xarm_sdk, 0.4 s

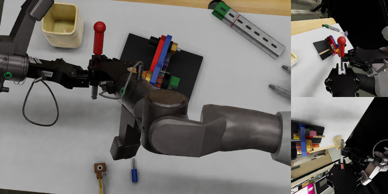R 390 110 232, 53 51 -68, -28 86 43, 10. L 360 126 203, 7 -83 -56, -54 -50 68, 23. Camera 149 -7 1087, 20 2 -98, 10 -99 0
right.set_servo_cartesian([390.3, 110.1, 232.1, 147.7, 36.7, 177.2])
right.set_gripper_position(117)
left.set_servo_cartesian([359.6, 125.8, 203.4, 129.5, -28.5, -16.8])
left.set_gripper_position(282)

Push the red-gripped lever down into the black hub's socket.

right.set_servo_cartesian([390.6, 110.0, 232.4, 147.7, 36.7, 177.2])
right.set_gripper_position(0)
left.set_servo_cartesian([360.1, 122.0, 201.7, 129.4, -28.5, -16.7])
left.set_gripper_position(0)
